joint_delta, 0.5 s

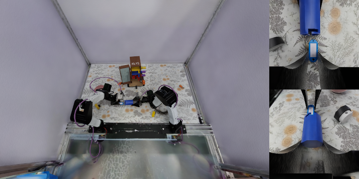R joints 37 124 36 74 -55 -11, 238 42 19, -5 99 -13, 100 5 0, 46. L joints -12 85 41 -34 45 71, 226 163 38, 1 -72 -70, -100 -3 1, 22. Camera -173 -1 957, 51 2 -86, 1 -100 -2

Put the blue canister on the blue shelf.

R500500500500500500454 L463507504544490443478
